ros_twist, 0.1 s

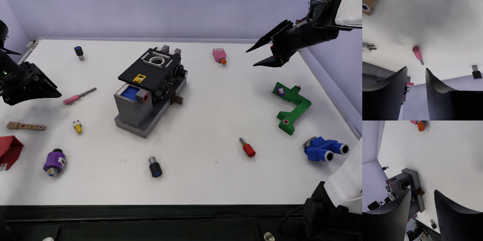R 459 -273 136, 60 43 -68, -44 -52 -73, 43. L 381 322 65, 15 -19 -97, 80 59 1, 34. Camera -85 -25 483, 64 -4 -76, -3 -100 3

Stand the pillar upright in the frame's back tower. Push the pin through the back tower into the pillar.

right_twist: {linear: {x: -0.054, y: -0.113, z: -0.036}, angular: {x: -0.28, y: 0.35, z: -0.13}}
right_gripper: {position: 0.044}
left_twist: {linear: {x: 0.001, y: 0.001, z: -0.011}, angular: {x: 0.00, y: 0.00, z: 0.00}}
left_gripper: {position: 0.035}
